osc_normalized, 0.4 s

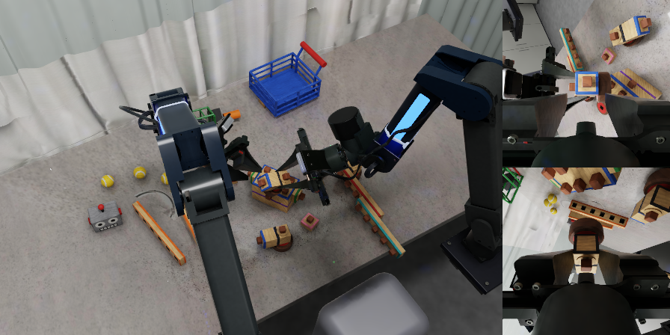R 332 -9 152, 35 83 -43, -91 18 -38, 31. L 354 55 194, -40 -68 -62, 42 46 -78, 45. Camera -169 354 1037, 51 -29 -81, -51 -86 -1

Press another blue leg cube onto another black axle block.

[0.229, -0.060, -0.040, -0.098, 0.155, -0.126, 1.00, -0.003, -0.004, -0.005, -0.001, 0.000, 0.000, -0.11]
